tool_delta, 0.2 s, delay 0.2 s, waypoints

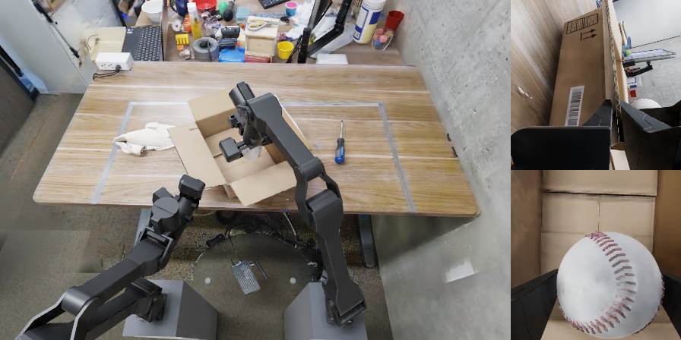R -17 699 508, -13 96 24, 87 -1 49, 70. L -167 712 394, 24 26 93, 33 -93 17, 3. Camera 854, 0 85 53, 100 0 0

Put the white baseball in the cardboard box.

R480499570500487500488 L500500500500499500498
